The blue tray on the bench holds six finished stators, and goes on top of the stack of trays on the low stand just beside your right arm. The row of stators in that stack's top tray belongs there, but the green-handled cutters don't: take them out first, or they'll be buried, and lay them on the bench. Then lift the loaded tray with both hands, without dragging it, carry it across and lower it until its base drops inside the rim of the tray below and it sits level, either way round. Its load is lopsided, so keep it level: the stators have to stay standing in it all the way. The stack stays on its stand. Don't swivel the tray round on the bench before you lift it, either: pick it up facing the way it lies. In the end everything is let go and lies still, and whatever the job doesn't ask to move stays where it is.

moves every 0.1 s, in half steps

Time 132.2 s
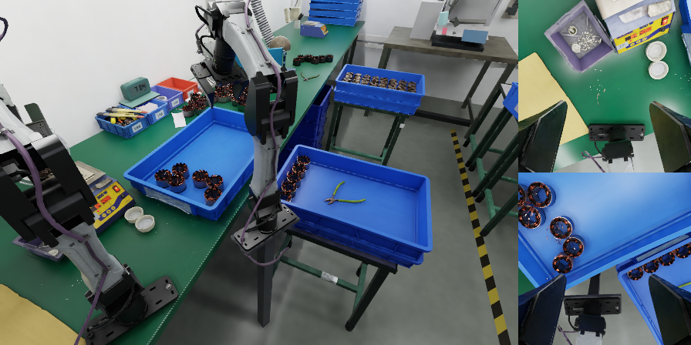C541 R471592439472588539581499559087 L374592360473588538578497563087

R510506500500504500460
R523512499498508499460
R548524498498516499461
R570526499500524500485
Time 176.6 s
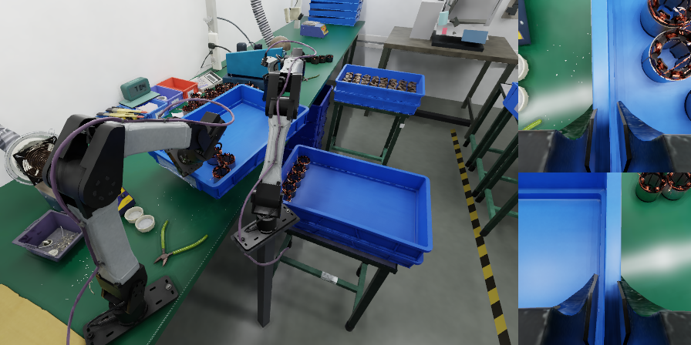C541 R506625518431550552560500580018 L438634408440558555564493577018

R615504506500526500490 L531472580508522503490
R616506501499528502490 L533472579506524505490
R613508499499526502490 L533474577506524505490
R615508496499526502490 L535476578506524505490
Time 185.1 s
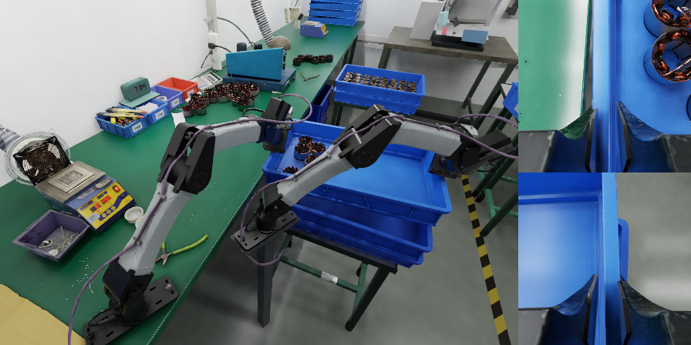C541 R644639415530552580592505462018 L517643447528562573593499464018

R508536466499508504490 L546416539532518484490
R507534470500506503490 L543414539532518484490
R506532475502504504490 L542414541533518482490
R505530479 L540414540533516482490
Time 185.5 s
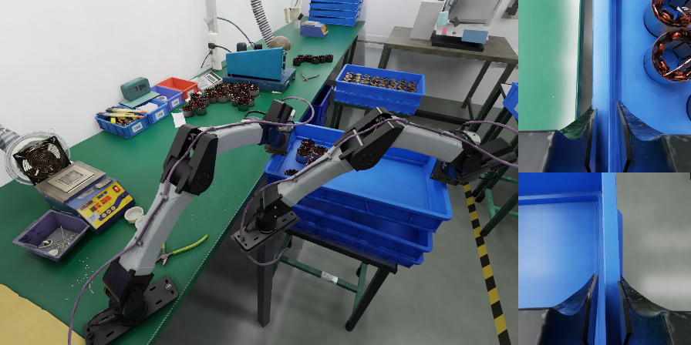C541 R645642411532553579591506459018 L519645446530563572592500462018

R505528484502504504490 L539414541533516482490
R504530488 L538418543533516482490
R502530491 L537422545533514482490
R502528494 L534420545534514481490
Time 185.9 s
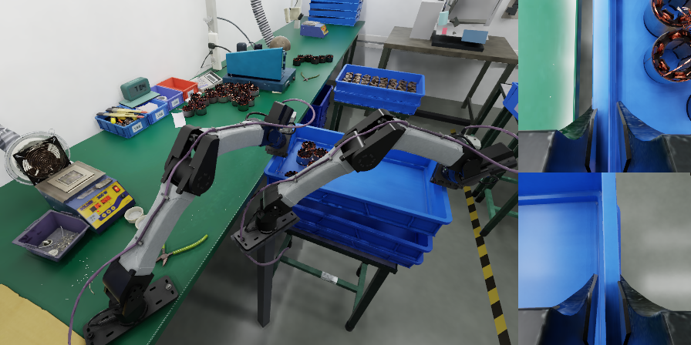C541 R645644409532553578591506458018 L520646446530564571592501461018

R504522495 L535416543533514479490
R502516497 L535410543534514481490
R502514497 L534410545533514479490
R502514497 L534410545533514479490
R502514497 L535410543533514479490
R502514497 L535410543533514479490
R502514497 L534410545533514479490
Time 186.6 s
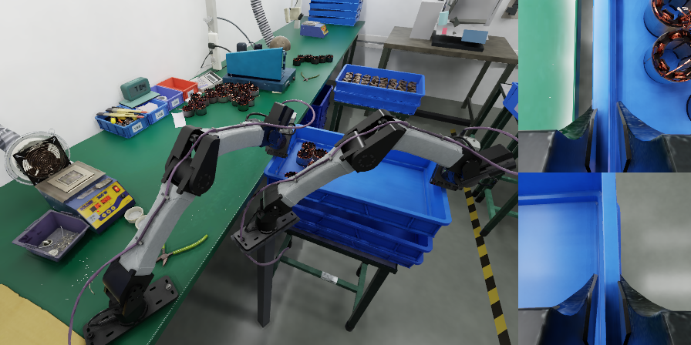C541 R645645409532553578591506458018 L520647446530564571592501461018

R502514497 L535410543533514479490
R504510498 L535408543533514479490
R503504500 L535406543534514478490
R503496500 L534404545534512478490
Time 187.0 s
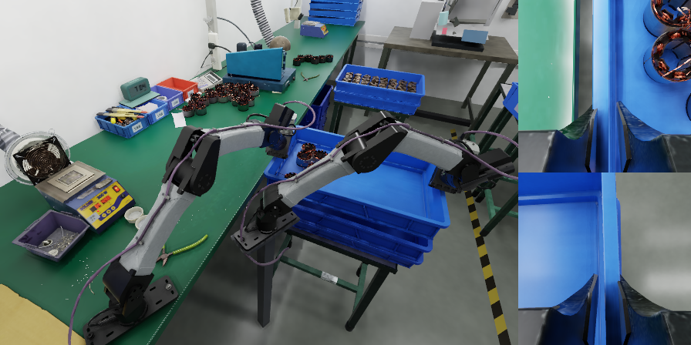C541 R645648409532553578590508458018 L520648446530564571592501460017

R502492501 L534402545534512478490
R503492502 L534402545534512478490
R502492504 L532402544534512478490
R503502502 L536404546535512479490
R504510501504500501490 L537406547537512480490
R506520499506500502490 L539408549539514481490
R507526498508500503490 L540408550539514481490
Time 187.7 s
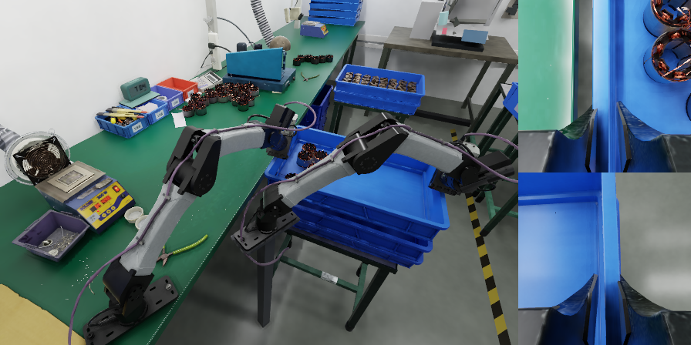C541 R645650408532553579590509458018 L521648446529564571592503460017

R506526499508502503490 L540408550540514483490
R504522501508500503490 L539404551539512481490
R504512505506500502490 L536400552539512481490
R506504505507500500490 L540398550538512479490
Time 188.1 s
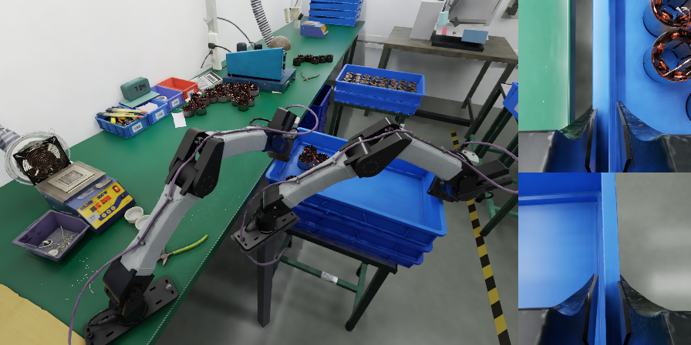C541 R646655407532552579589511457019 L522651446529564572591505459017

R510496503507500498490 L543396549538512479490
R510490503507500498490 L543392549538512479490
R513492500507500498490 L546392549538514479490
R514492498507500498490 L549394548539514477490
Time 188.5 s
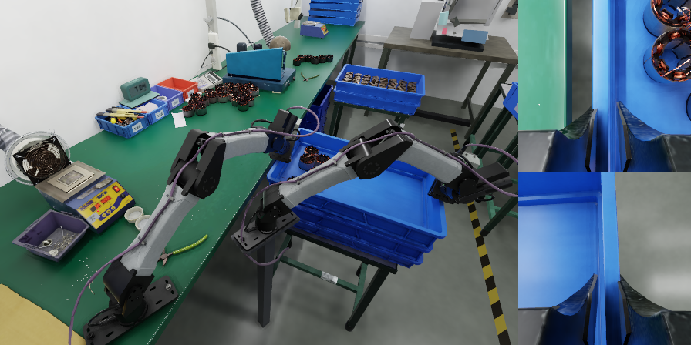C541 R647656406533551579589511456019 L523652447530563572591505459017

R513490500506500499490 L544394548538512479490
R510488503 L543392546537512477490
R508486503 L538392546537512477490
R508486503 L538390546537512477490
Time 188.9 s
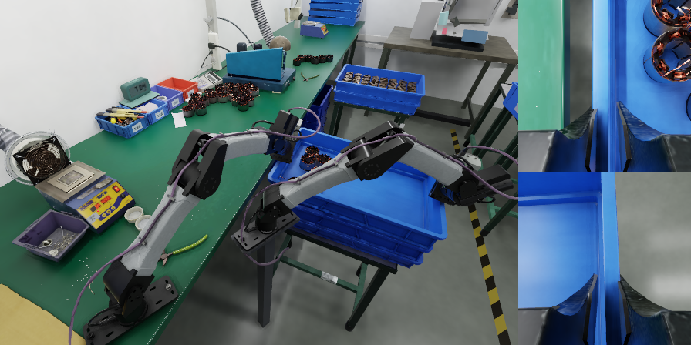C541 R648656406533550580589512456019 L524652447530562573591505458017

R506486505 L538390546537512477490
R506486505 L538390546537512477490
R506486505 L537390547537512477490
R506486505 L537390547537512477490
R508486503 L538392546535512479490
R505488504501498498490 L535408543532512477490
R505490504501500496490 L534424542529512477490
R503492502499500494490 L530438540527510477490
R502494504498500493490 L529452539525510476490
R500494503496500492490 L525464536522510477490
R500496503494500491490 L524476535521510475490
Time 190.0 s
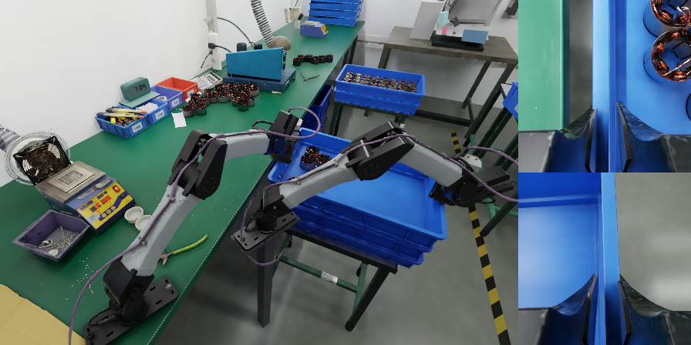C541 R648656406534548581589512456019 L524653447530562572591505458017

R499498502492500491490 L522482534518510476490
R499498502490500490490 L521486533517508477490
R494510498489500494490 L523506519509510482490
R490520497487500498490 L521530508502512484490
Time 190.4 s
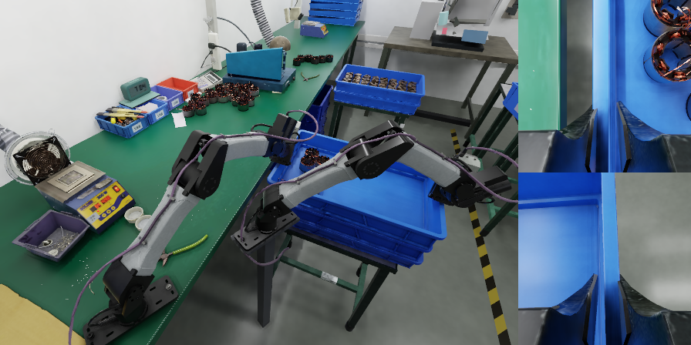C541 R648656406534547581589510456019 L524655447531562572591503458017

R488520496487500500490 L521526505502512484490
R484528495485500504490 L521540495497514488490
R480534493485502507490 L520550487493516490490
R478538493484502508490 L517556480489516492490
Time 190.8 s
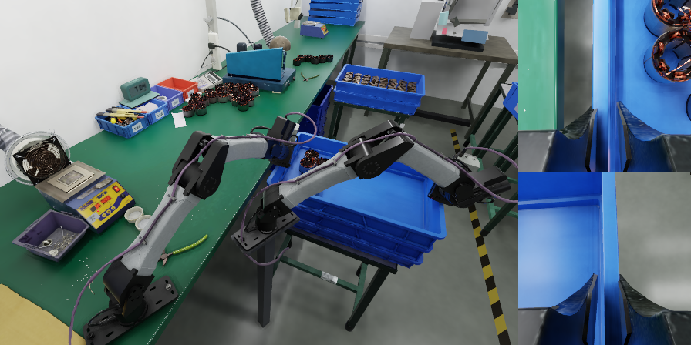C541 R647656406534547581590510457019 L523658447532562571591501458017

R478538493483502510490 L518554479489518492490
R476542492482502511490 L519556474488518493490
R474544491482502511490 L517558470486518495490
R474548491482502514490 L517564467485518497490
R473548490482502514490 L516568465482520497490
R473550490481502516490 L516574462481520496490
R470554490481502516490 L515578459480520497490
R468554489481502516490 L515584456477520498490
R468556489480502517490 L514588453477520498490
R468556489480502517490 L514588453477520498490
R468556489480502517490 L514588453477520498490
R468556489480502517490 L514588453477520498490
R468556489480502517490 L514588453477520498490
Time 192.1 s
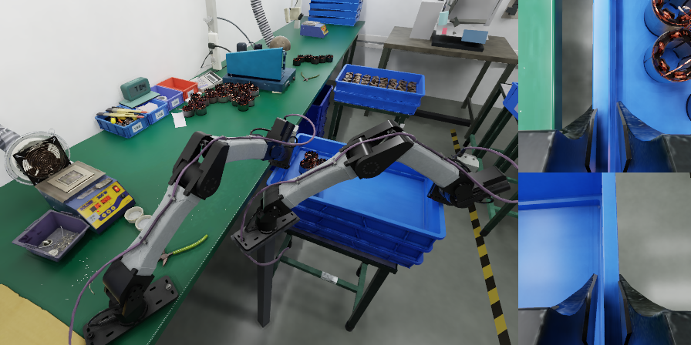C541 R647656407534547582590509457019 L523660447533563571591499458017

R468556489480502517490 L513586455477520498490
R468556489480502517490 L513584455478520499490
R468556489480502517490 L513584455478518499490
R468556489480502517490 L513586455477518501490
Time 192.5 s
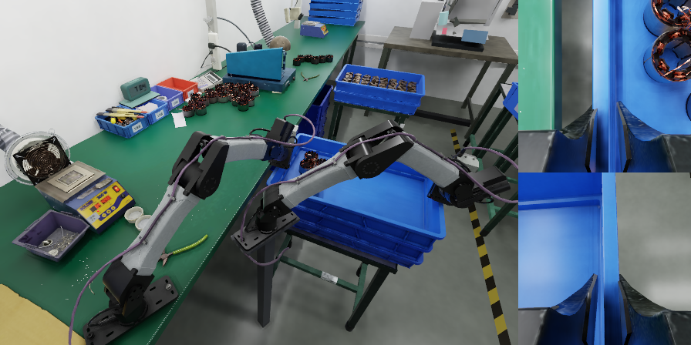C541 R647656407534547582590509457019 L523660447533562571591499458017

R468556489480502517490 L513584455477518501490
R468556489480502517490 L513584455477518501490
R463550493483500517490 L515558459480516497490
R459544495486498519490 L518532466482514494490
R456540500487498520490 L520508470486512492490
R452534502490496520490 L523484475490510487490
R452534502490496520533 L523484475488510489536
R452534502489496522533 L525486473488512489536
R452536502489496522529 L523488472488512489530
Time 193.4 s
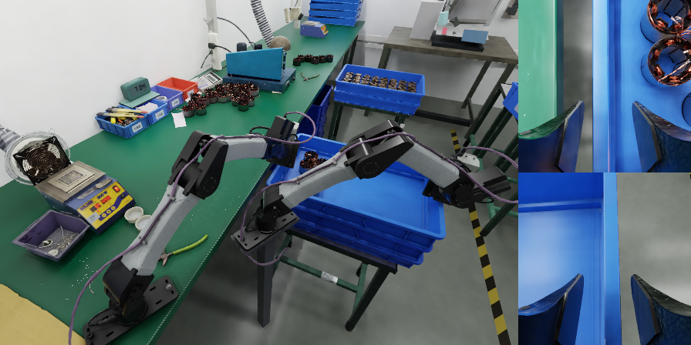C541 R647656407534545583590510458051 L524656448535560572590499457051

R451540499486498522500 L519504467486510489500
R454540498486498522500 L517524463480510493500
R452542497485498521500 L515540459476510495500
R452542497483498523500 L514546458475510497500
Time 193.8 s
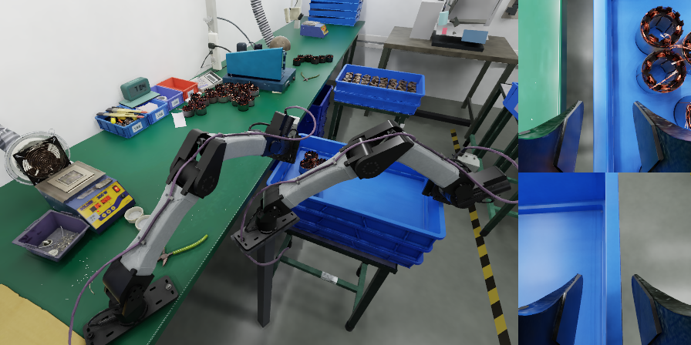C541 R647655407534544583590510458052 L525652449536557574590499457052

R458532494483498520500 L511538458478510496500
R463520493481498516500 L505532459481508496500
R465492487476498512500 L499508457485506497500
R467468481471498509500 L493488455488504496500
R461448471468498509500 L485474449490504497500
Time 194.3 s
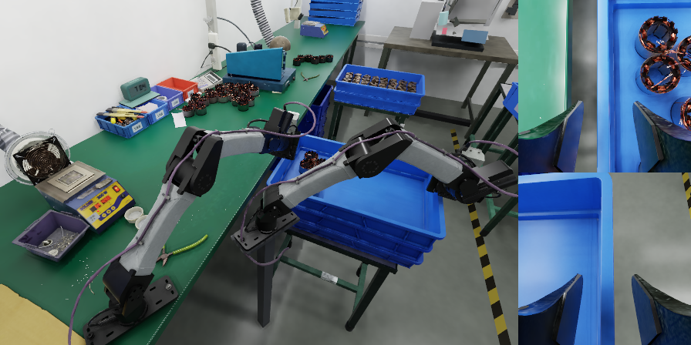C541 R649650407535543583591507458052 L524647449536554576590500457052

R459444462468500509500 L483470445490504497500
R452460457470500513500 L482486440486504499500
R446482455473502520500 L485502439480504503500
R447506461477502525500 L488524442476504505500
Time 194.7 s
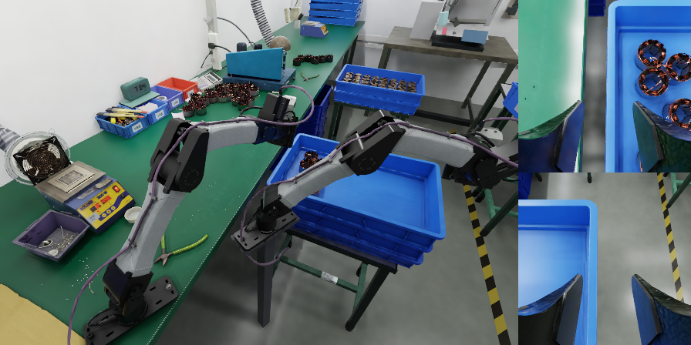C541 R651630402541542581590495457052 L520629448536546581591501460052

R445518470478502526500 L491544441475504507500
R445530480480500527500 L492564440471506509500
R445540487480498527500 L496576438468508509500
R446544492481498526500 L502580444467508508500
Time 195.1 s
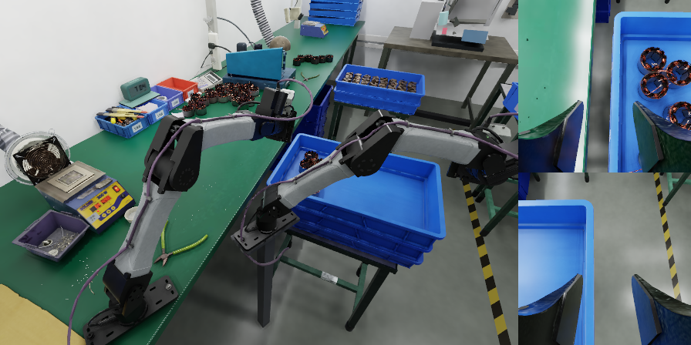C541 R651626398542542581590495456052 L518625447534544583592502462052

R446548495481498526500 L504584444467510508500
R448554496481498526500 L504584444467510508500
R448554496481498526500 L506584445467510508500
R448554496481498526500 L506584445468510506500
R448554496481498526500 L506584445468510506500
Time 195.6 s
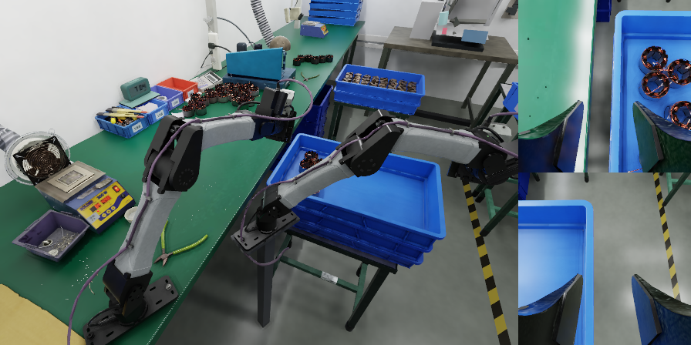C541 R651626398542542581590495456052 L518625447533545583592502462052

R448554496481498526500 L506582445468510506500
R450554498483498527500 L508582446468510506500
R454552496483500527500 L508580446468510506500
R458548494488500526500 L508580446468510506500
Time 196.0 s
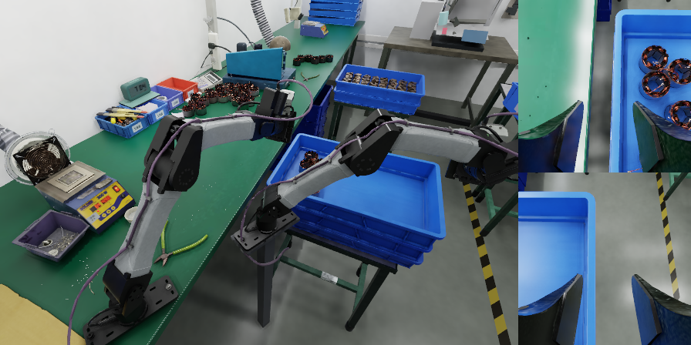C541 R649628397541546579590494457052 L518625447533545583592502462052

R461542496489500524500 L508580446468510506500
R463540500491500523500 L508580446468510506500
R464538498491500523500 L508580446468510506500
R466538499492500521500 L505576449469510505500
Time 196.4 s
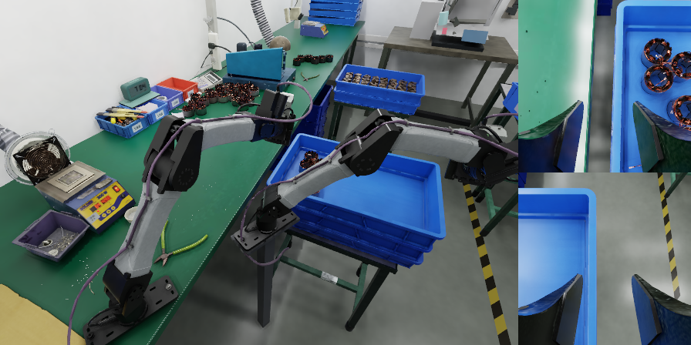C541 R649628397540547579590494457052 L517629445532549581592503462052

R466538499493500522500 L508560456473508503500
R466536499493500522500 L511540466480508500500
R466536499493500522500 L511524476486506499500
R466536499493502522500 L511522478488506499500
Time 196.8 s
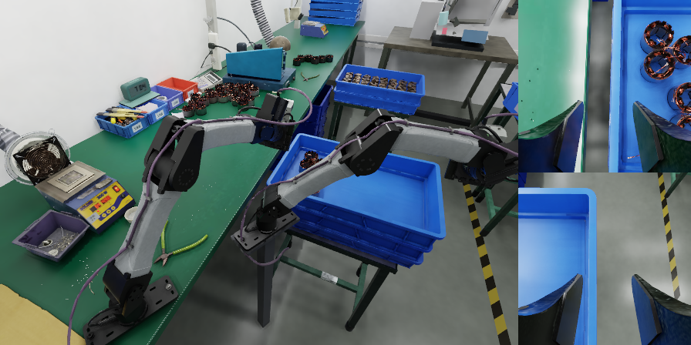C541 R649628397540547579590494457052 L517632443532553578592502461052

R466536499493500522500 L510520480488506499500
R466536499493500522500 L511520481488506499500
R466536499493502522500 L510520480488506499500
R466536499493500522500 L510520480488506499500
R466536499493500522500 L511518481490506497500
R467534501492500521500 L511518481491506498500
R467534501492500521500 L511518481490506500500
R467534501492500521500 L511520481490506500500
R467534501492500521500 L511518481490506500500
R468534499492500521500 L509518482490506500500
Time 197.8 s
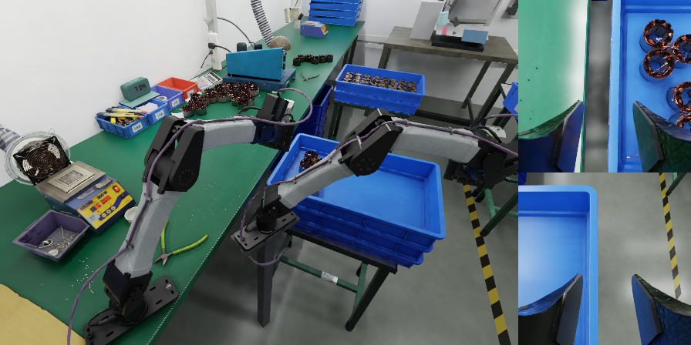C541 R648629397540548578590495457052 L517633443532553578592502461052

R469532502495500521500 L509518482490506500500
R473526503497500518500 L509518482490506500500
R475522504498500516500 L509518482490506500500
R475522507498500516500 L509518482490506500500
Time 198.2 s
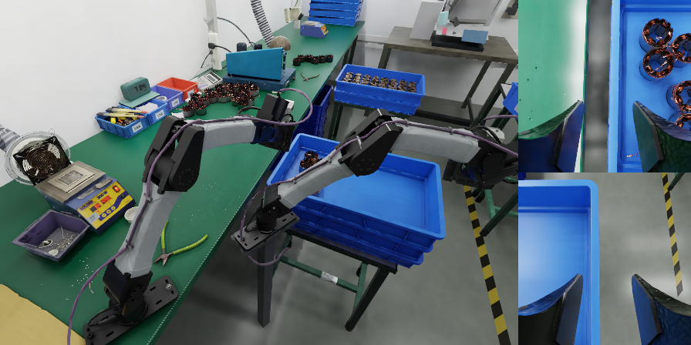C541 R648630396540550577590496457052 L517633442533554577592502460052

R475522507498500516500 L509516484491504498500
R475522507498500516500 L507514488494504498500
R475522507498500516500 L503510492
R475522507498500516500 L501508496
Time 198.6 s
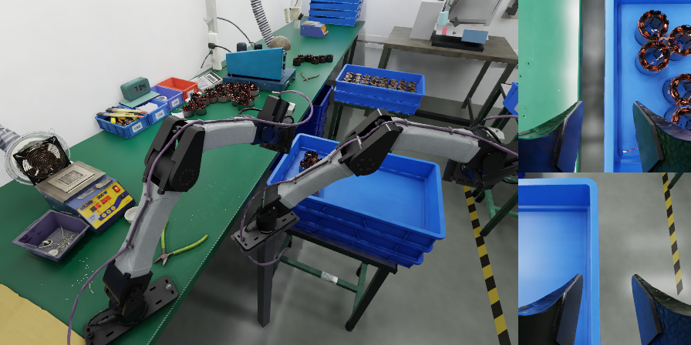C541 R648630396540551577590496456052 L518635440534556575591500458052

R475520507499498514500
R475518507499498514500
R478518506499498514500
R478516506500498513500
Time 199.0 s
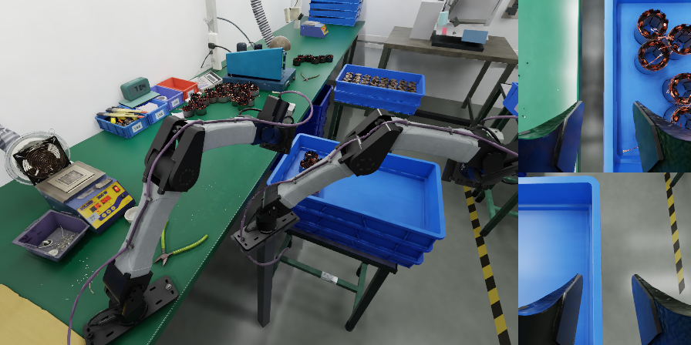C541 R647631396539551576590497456052 L518635440535556575591500458052

R481516506500498513500
R482514507502498511500
R482514507502498511500
R482514507500498510500
R482514507500498510500
R482514507500498510500
R482514507502498511500
R482514507500498510500
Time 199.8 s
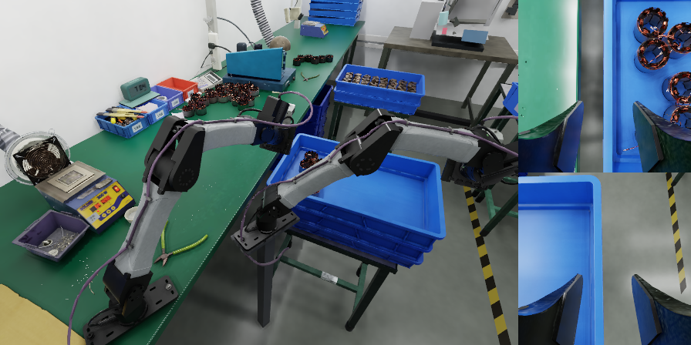C541 R647631396539552576590498456052 L518635440535557575591500458052

R484514505500498510500
R485514507500498510500
R485514507500500510500
R486512505501500508500
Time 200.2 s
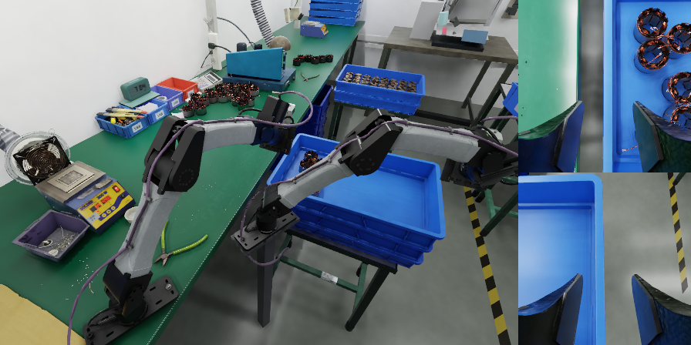C541 R646631396538552577590498457052 L518635440535557575591500458052

R486512505501500508500
R489510504501500508500
R489506504500500507500
R489506504500500507500
R489506504500500507500
R489506504500500507500
R489506504501500506500
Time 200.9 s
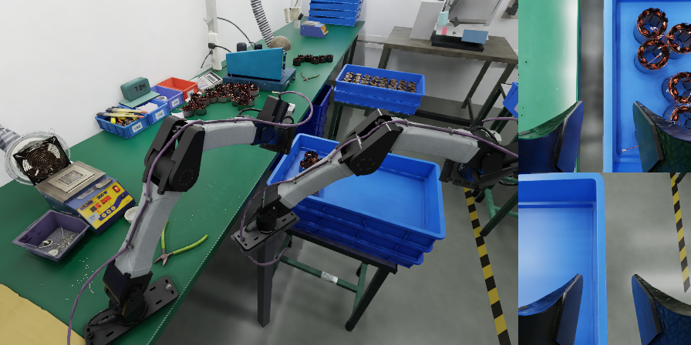C541 R646632397537552577590499457052 L518635440535557575591500458052

R492504504
R493504502
R494504501
R494504501
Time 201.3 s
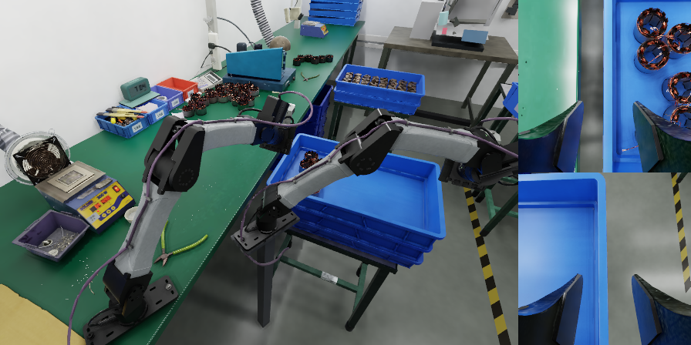C541 R645632397537553577590500457052 L518635440535557575591500458052

R494504501
R494504501
R494504501
R494504501
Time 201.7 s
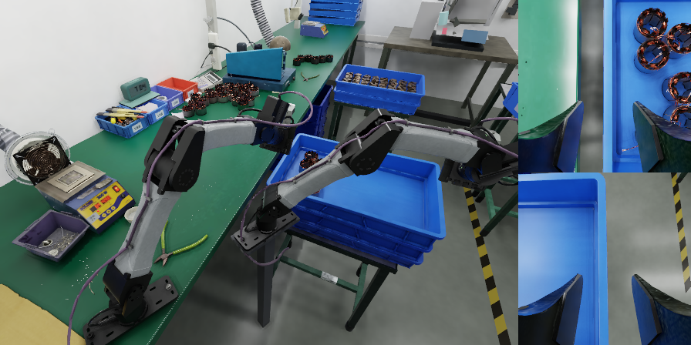C541 R645632397537553577590500457052 L518635440535557575591500458052

done
